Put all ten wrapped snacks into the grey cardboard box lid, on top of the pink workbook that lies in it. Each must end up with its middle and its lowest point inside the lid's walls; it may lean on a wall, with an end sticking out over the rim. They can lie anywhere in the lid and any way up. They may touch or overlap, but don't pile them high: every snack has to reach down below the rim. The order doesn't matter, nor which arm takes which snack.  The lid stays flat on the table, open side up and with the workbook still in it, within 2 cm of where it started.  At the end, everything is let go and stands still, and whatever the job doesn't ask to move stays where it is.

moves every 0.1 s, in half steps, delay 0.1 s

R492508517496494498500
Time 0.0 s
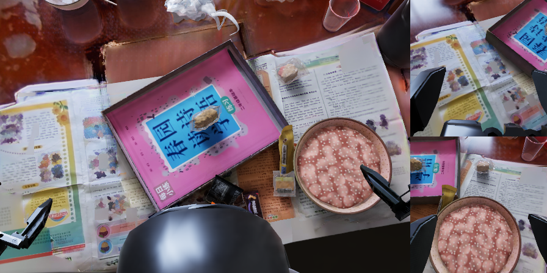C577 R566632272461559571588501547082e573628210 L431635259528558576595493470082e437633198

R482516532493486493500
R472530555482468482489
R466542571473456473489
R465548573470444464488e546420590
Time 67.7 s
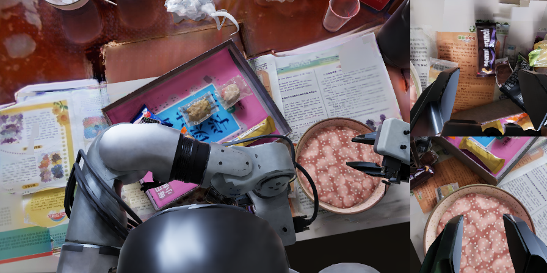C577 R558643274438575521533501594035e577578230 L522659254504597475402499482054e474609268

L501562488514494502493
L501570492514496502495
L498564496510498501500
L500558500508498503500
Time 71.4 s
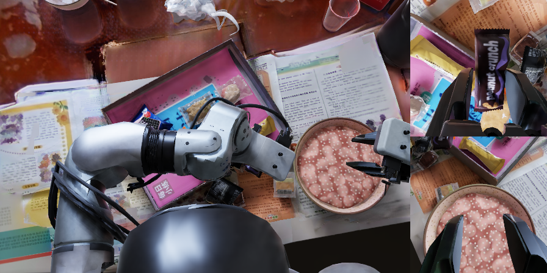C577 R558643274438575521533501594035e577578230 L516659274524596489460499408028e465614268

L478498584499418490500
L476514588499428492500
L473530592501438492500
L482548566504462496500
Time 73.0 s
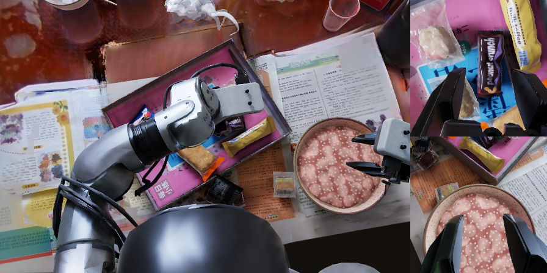C577 R558643274438575521533501594035e577578230 L510664292534594506516501401043e463623264

L588470379500538468511
L592492386499534470509
L584492399503530474500
L561496428504520482500
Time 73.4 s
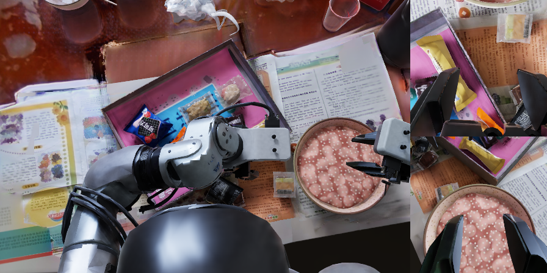C577 R558643274438575521533501594035e577578230 L524659272551586496496498400055e466629261

L538500452503512490500
L518500480502504496500
L509498489
L504498496
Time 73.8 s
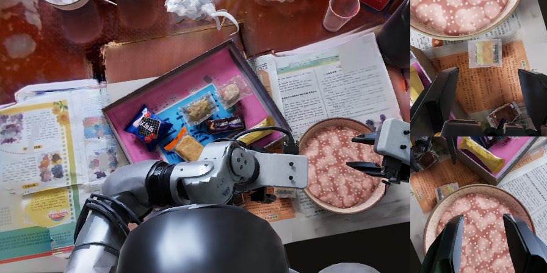C577 R558643274438575521533501594035e577578230 L531659264555583493489498401056e470633258

L504498496
L504498496
L502498496
L502498496
L502498496
L504498498
L504498498
L502500498
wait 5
L512520499496500500495
L522540501492496501495
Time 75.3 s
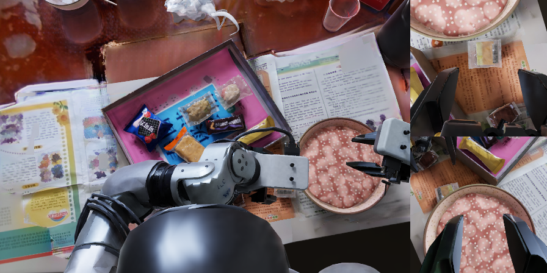C577 R558643274438575521533501594035e577578230 L531660264556583492489499401055e470633258

L528558501490494501494
L530564501492496501500
L528560499
L524552499
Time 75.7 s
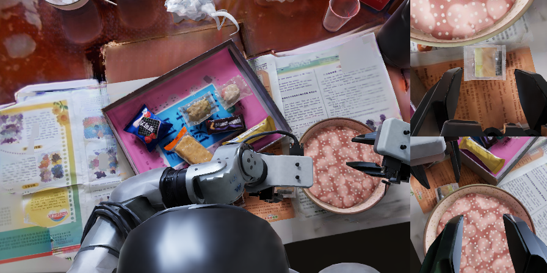C577 R558643274438575521533501594035e577578230 L536669264556582489491493401049e473636255

L516536498
L512526499
L506514499
L504506496
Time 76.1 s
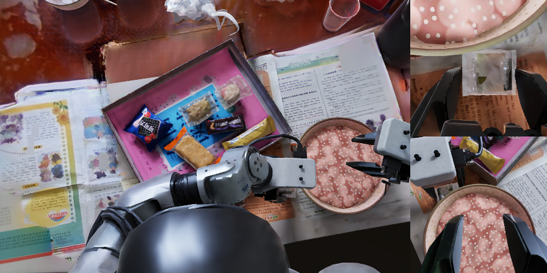C577 R558643274438575521533501594035e577578230 L538675264555583490492493401049e475638253

L502500496498500500495
L502500496498500500495
L502500496498500500490
L500500496498500500490
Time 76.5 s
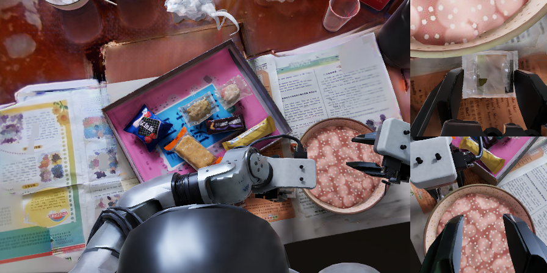C577 R558643274438575521533501594035e577578230 L539676264555583490492493401043e475638252

L500500496498500500490
L502500496498500500490
L500500496500500500490
L500498496500500500490
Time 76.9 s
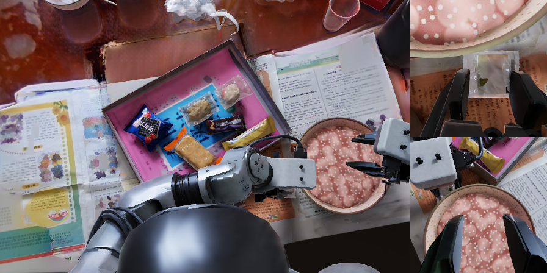C577 R558643274438575521533501594035e577578230 L539676264555583489492493401033e475638252

L500498498500500500495
L500500498498500500490
L500500498498500500495
L496498498498500500495
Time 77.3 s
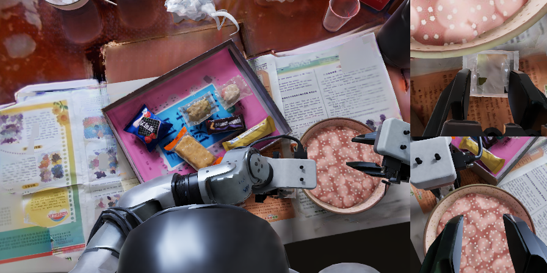C577 R558643274438575521533501594035e577578230 L539676264555583490492493401031e475638252

L492498497498500500495
L484494498500500500505
L480492496
L478484495
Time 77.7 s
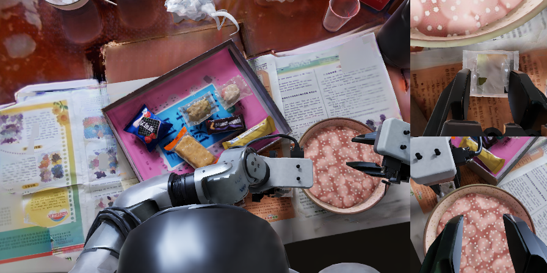C577 R558643274438575521533501594035e577578230 L537676264555583491493494400031e473638253

L479478492
L487456492
L497438494
L496418520496494500500
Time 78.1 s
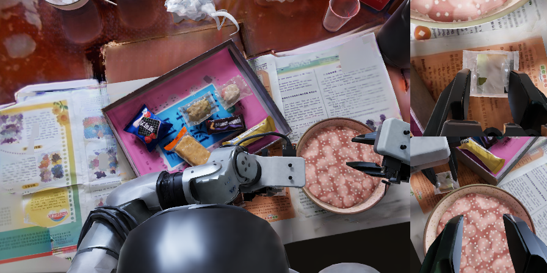C577 R558643274438575521533501594035e577578230 L533671265555583492493495400031e471637254

L489410541496484500500
L481436578496468502500
L476468602496456502500
L472496622496446504500
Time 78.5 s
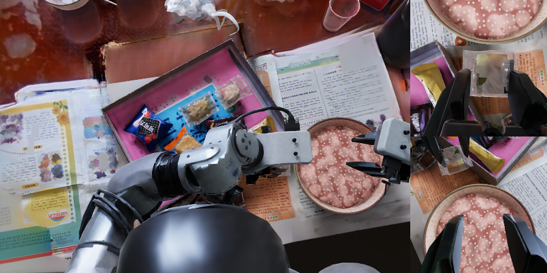C577 R558643274438575521533501594035e577578230 L532658275555583499505496400031e473630260

L471504632500442504500
L473522626502450504500
L473540616502458502500
L482560572502476502500
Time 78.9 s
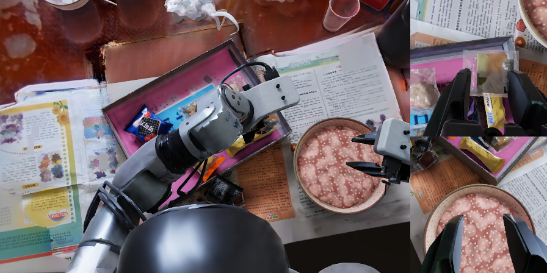C577 R558643274438575521533501594035e577578230 L527660296551585515535495407031e475627261

L490568537502490500500
L499554512
L501536506
L504516504504502500514
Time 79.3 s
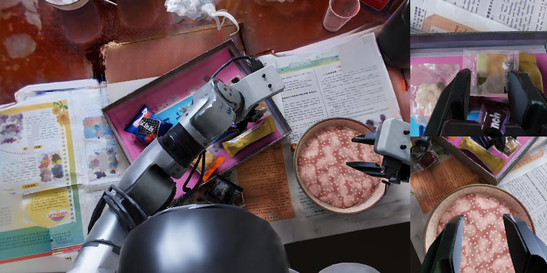C577 R558643274438575521533501594035e577578230 L525671302550585518543494410031e477629260

L502506502502502500511
L502496502502502500506
L502494500
R481504494500492498500 L494474497
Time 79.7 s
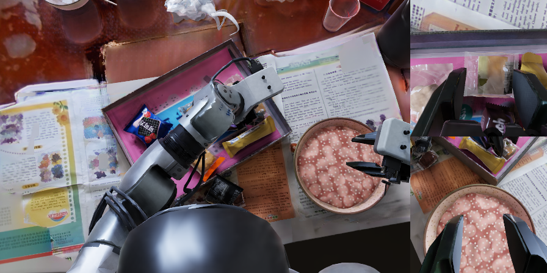C577 R558643274438575521533501594035e577578230 L525673303550585519543495410041e476629260

R461508485501484494500 L487456494
R431516474502462482511 L462424484
R413520466503446472511 L441402473
R410522463508432467512 L410410459500504496500
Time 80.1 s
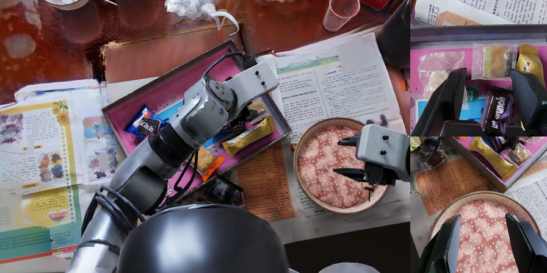C577 R551645272440579514521499598042e577578231 L519665302548585521544497410041e471629261

R414522464512426463507 L394432445501508494500
R421522469518422464509 L382454440503510490500
R429520474524422465506 L380460440503512490500
R434520476530422467509 L384460442506512487500
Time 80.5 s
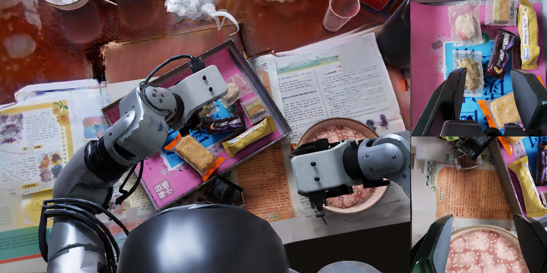C577 R535649265453588495476493597055e579584235 L497655295549584522544498410041e451628257

R436520481536424470507 L385458447508512485500
R434524480539426474505 L385456451510512485500
R432532480537426480500 L380452456510512485500
R459522485526454485500 L428460476511510489500
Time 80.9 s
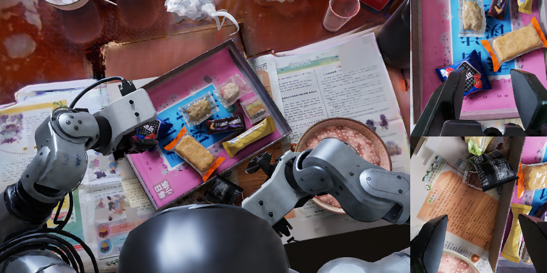C577 R521652261469595494432482572063e578603247 L473651284554581520540496409041e431626241

R462522484523464491500e446632512 L422460481511508489500
R450522482527462495500e437610519 L400460472509506489500
R437510501534468504500 L371462463507504493500e472452414
R467510504525478495500 L377452470513506491500e481454435
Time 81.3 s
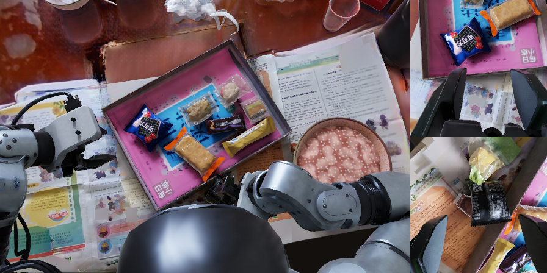C577 R511657257474596496415479549063e568621254 L456648278559578519537495407041e424621226

R479508494508490499500e475494527 L408458481513504493500
R488502497506494501500e487482523 L435466490511502493500
R494498495 L466476496506502497500
R493496489 L482486498e496482496
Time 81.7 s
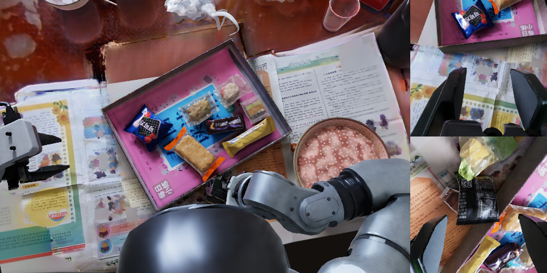C577 R509659258477597503412478542063e563620259 L441643274562575522534499406041e422616219

R493494491 L492492499e496482496
R493494493 L498492500
R491492493500496504500 L500494500
R491492495502496504500 L498494500
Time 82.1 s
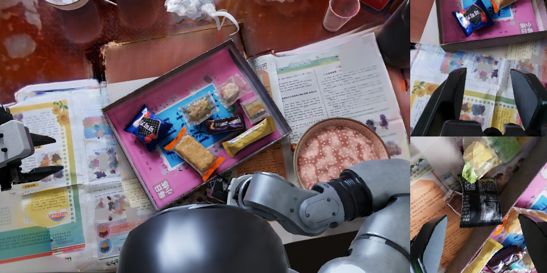C577 R509659258477597502412479543063e563620259 L440642273563575522534499406041e421615218

R491492495502496504500 L498494500
R492492497502496504500 L498494500
R490492497502496504500 L498494500
R490492497502496504500 L498494500
R490492497502496504500 L498494500
R492492497504496504500 L498494500
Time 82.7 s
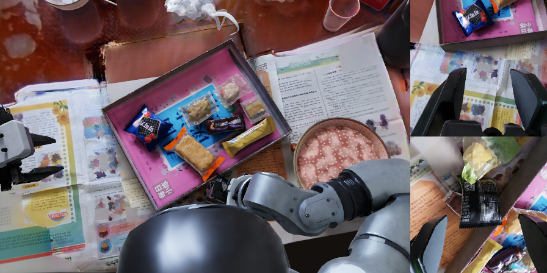C577 R509659257477597502412479543063e563620259 L440642273563575521533499406041e421615218

R492492497504496504500 L498494502
R492492497502496504500 L498496502
R492492497502496504500
R493492495502496504500
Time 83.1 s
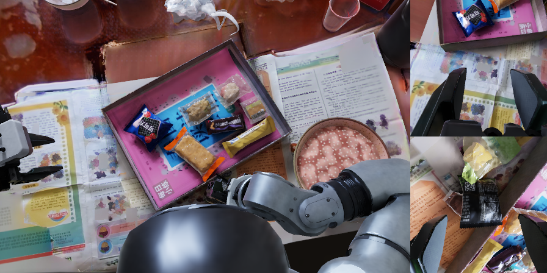C577 R509659257477597502412479543063e563620259 L439642273563575522534499406041e421614218

R492494497502496504500
R492494497502496504500
R492494497502496504500
R492494497502496504500
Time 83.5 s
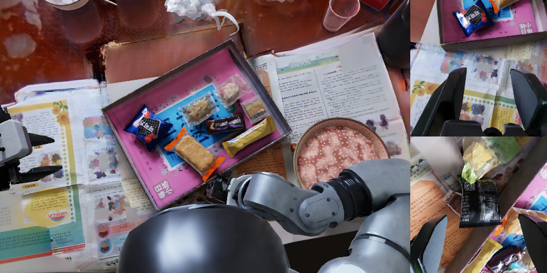C577 R509659257477597502412479542063e563620259 L439642273563575522534499406041e421614218

R492494497502496504500
R492494497
R494494497
R494494497
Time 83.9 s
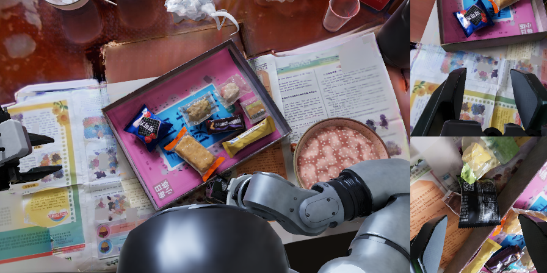C577 R509659257477597502412478542063e563621259 L439642273563575522534499406041e421614218

R494494497
R494494497
R494494497
R490518497500502500500
R486540496498508500500
R484562500498510498500
R485566504498508498500e482516502
R485560504e483508506
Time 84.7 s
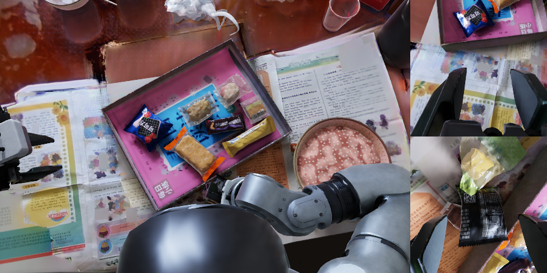C577 R507666257478597500414480547063e561624258 L439642274563575522534499406041e421614218

R490552501
R488538497
R490524497
R490510497
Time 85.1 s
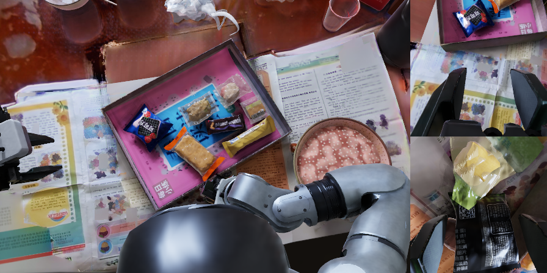C577 R506675258479598500414482548063e560625258 L439642274563575522534499406041e421614218

R492502497
R490498497502498504495
R492496497502498504495
R492496497502498502490
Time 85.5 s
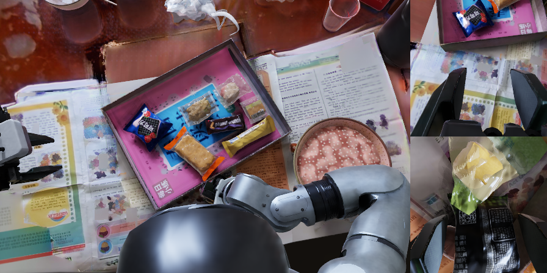C577 R506676258479598500414482548061e559626258 L439642274563575522534499406041e421614218

R493496495502498502490e493494509
R493496495502498502490e495492509
R493496495500498504490
R493494495500496504495
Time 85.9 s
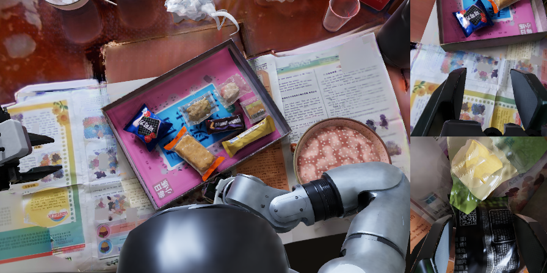C577 R506677258479598501415481548052e559625259 L439642274563575522534499406041e421614218

R493494495500496504495
R493494495500496502495
R493494495500496502505
R493494495
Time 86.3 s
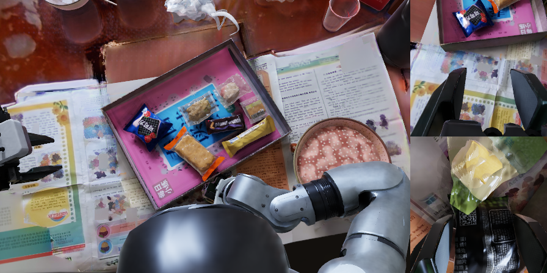C577 R506677258479598501415481549052e559625259 L439642274563575522534499406041e421614218

R492494497
R492494497
R492494497
R492494497
R492494497
R492496497
R494496497
R494496497
R494496497
R494496497
R494496497
R494496497
R494496497
R494496497
R496496498
hold
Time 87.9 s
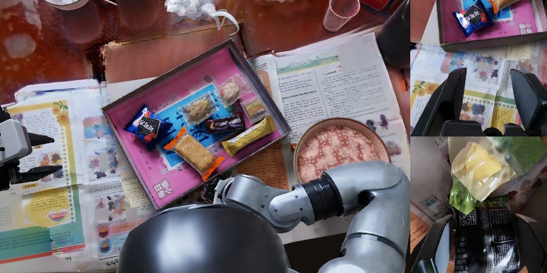C577 R505676258479598500414481548052e559625259 L439642274563575522534499406041e421614218

hold
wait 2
R500494500
R500488498
R502478496
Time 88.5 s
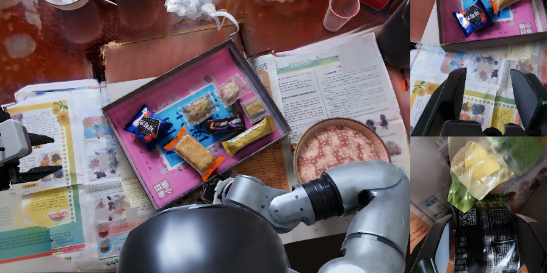C577 R505676257478598500414481547052e559625259 L439642274563575522534499406041e421614218

R502470498
R502472500
R500476500
R502486500
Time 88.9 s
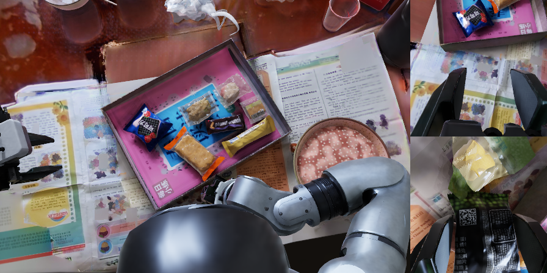C577 R505671256479598499413481547052e559623260 L439642274563575522534499406041e421614218

R500492504
R499498506
R499498506
R500498504
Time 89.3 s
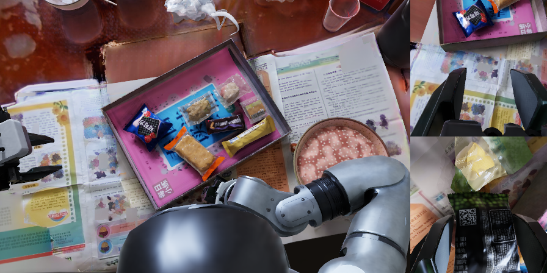C577 R505670256479598499414481547052e559623260 L439642274563575522534499406041e421614218

R500500504
R500500504
R500500504
R500500504
R500500504
R500500504
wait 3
R500476502
R500450502
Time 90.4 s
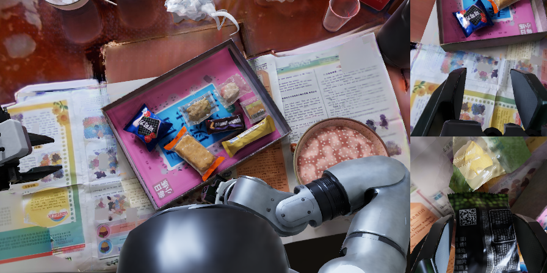C577 R505670257479598500414481547052e558622261 L439642274563575522534499406041e421614218

R486430531498510502500
R477428558492518503500
R469454577483542506500e478464530
R466476585477558509500e473476523
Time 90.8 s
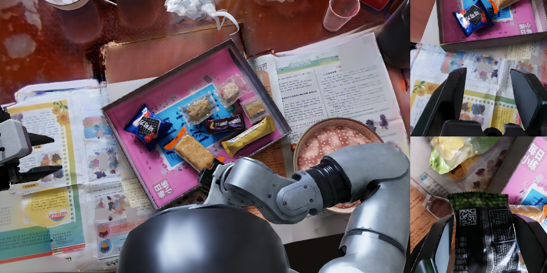C577 R503659264477597502418480554052e556619264 L439642274563575522534499406041e421614218

R467494579473572511500
R469498577474576515500
R471498577478578518500
R475498576482578520500
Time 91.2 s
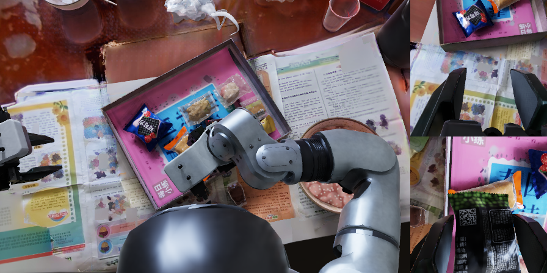C577 R497658277470595499447485584052e551618267 L439642274563575522534499406041e421614218

R475496576483578522500e471514503
R477494574485578524500e468516500
R477496574487578525500
R473494577493578527500
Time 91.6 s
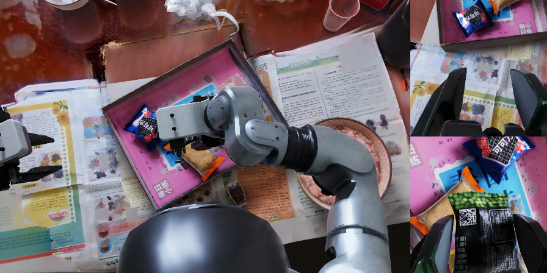C577 R492658289459591506493490599052e545622267 L439642274563575522534499406041e421614218

R474498586497576526500
R477500594499576524500
R481522596502562518500
R482544588502550514500
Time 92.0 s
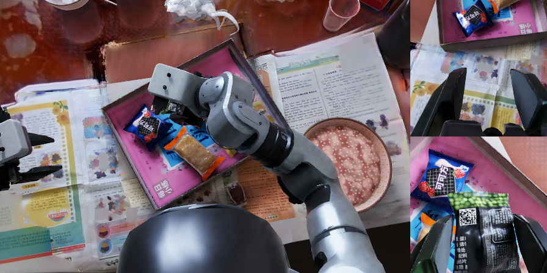C577 R485659302451584524537496593052e535627264 L439642274563575522534499406041e421614218

R491562559503528508500
R497568530504512502500
R499550512
R491530507506496501500
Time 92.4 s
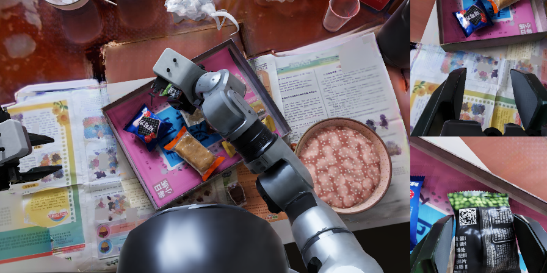C577 R485671311454582532554498584052e529629261 L439642274563575522534499406041e421614218

R488510503504496502514
R490502501502496502513
R490494499502496502508
R488488499
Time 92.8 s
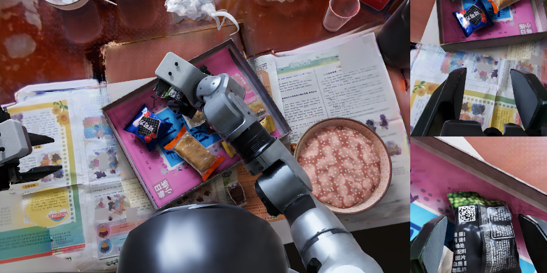C577 R486674312454582533554497584063e528630261 L439642274563575522534499406041e421614218

R495466493
R501444488
R518418452504484502500
R529408419504474504500
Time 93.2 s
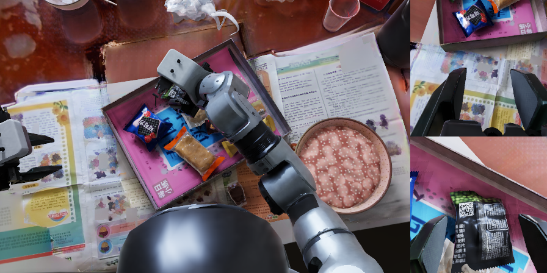C577 R487669310453582533554498584063e532631260 L439642274563575522534499406041e421614218

R532428381505450509506
R519458355503430512506
R516482343500416514509
R508484342500408518507
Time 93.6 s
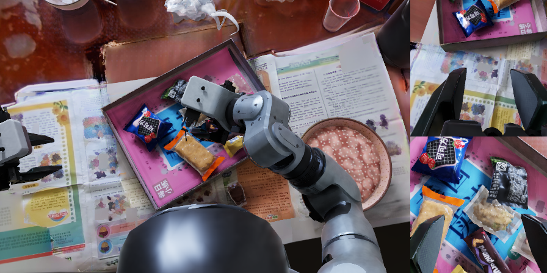C577 R497661293444580521532497595070e549633256 L439642274563575522534499406041e421614218

R510484344500408520510
R514486347498410520507
R516484359498424518500
R519484369496436516500
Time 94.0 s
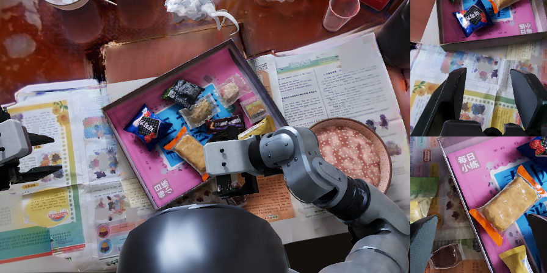C577 R502661267435576488482500598081e564633245 L439642274563575522534499406041e421614218

R513486401497456512500
R508488428499472510500
R501490460499486506500e517486490
R499492478500492504500e512488499
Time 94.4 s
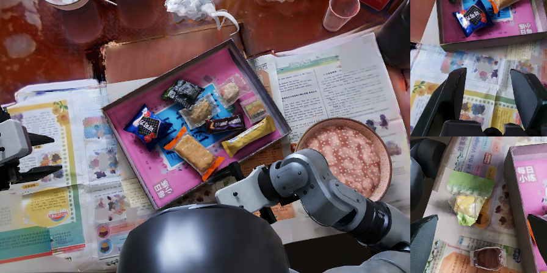C577 R505660252437572473460499592081e570631238 L439642274563575522534499406041e421614218

R496496485496494504500
R496496485496496504500
R497498488496496502500
R497498488
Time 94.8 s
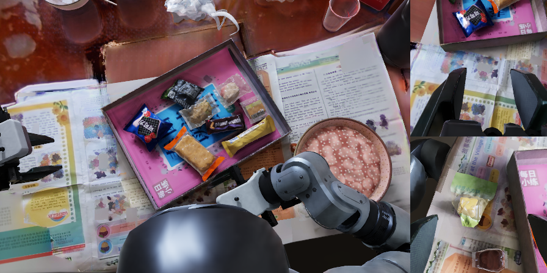C577 R505659251436572473459498591081e571630238 L439642274563575522534499406041e421614218

R497498488494498501500
R497498490496498502500
R497498490496496502500
R497498490496496504500
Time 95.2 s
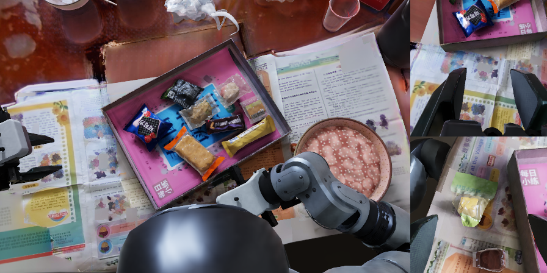C577 R505659251437572473459498591081e571630238 L439642274563575522534499406041e421614218

R497498490496496504500
R497498490
R499498490
R499498490
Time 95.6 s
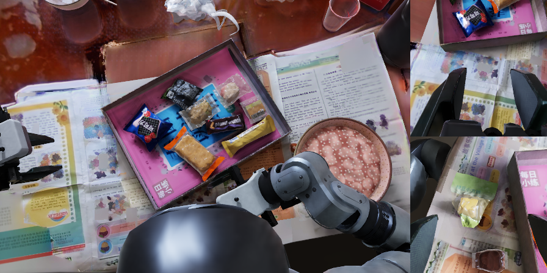C577 R505659251436572472458498591081e571630238 L439642274563575522534499406041e421614218

R499498490
R499498490
R499498490
R499498490
R499498490
R499498490
